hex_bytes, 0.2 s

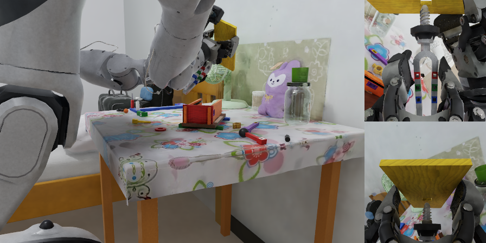R 127 -70 883, 64 -36 67, 76 43 -49, 81. L 63 14 873, 99 -8 -9, -12 -67 -73, 39. Camera 207, 0 20 98, 100 0 0

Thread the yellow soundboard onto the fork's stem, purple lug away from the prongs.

7F38028058047AF7E5A8D7FC801803800800800C57
